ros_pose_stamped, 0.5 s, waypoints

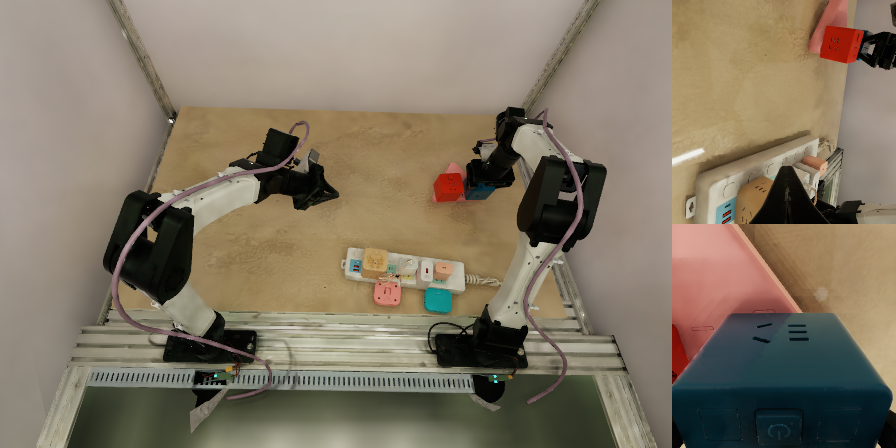R 430 -369 65, 15 0 -99, 5 -100 0, 62. L 328 34 155, 20 -79 -58, 7 -58 81, 0. Camera -157 41 838, 51 -1 -86, 1 -100 2
right_pose: {position: {x: 0.4300, y: -0.3692, z: 0.0648}, orientation: {x: 0.997, y: 0.023, z: 0.073, w: 0.000}}
right_gripper: {position: 0.0619}
left_pose: {position: {x: 0.3279, y: 0.0343, z: 0.1545}, orientation: {x: 0.886, y: 0.077, z: 0.074, w: 0.450}}
left_gripper: {position: 0.0000}

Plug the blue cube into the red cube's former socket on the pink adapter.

right_pose: {position: {x: 0.4305, y: -0.3700, z: 0.0656}, orientation: {x: 0.997, y: 0.023, z: 0.073, w: 0.000}}
right_gripper: {position: 0.0755}
left_pose: {position: {x: 0.3279, y: 0.0345, z: 0.1544}, orientation: {x: 0.887, y: 0.077, z: 0.074, w: 0.450}}
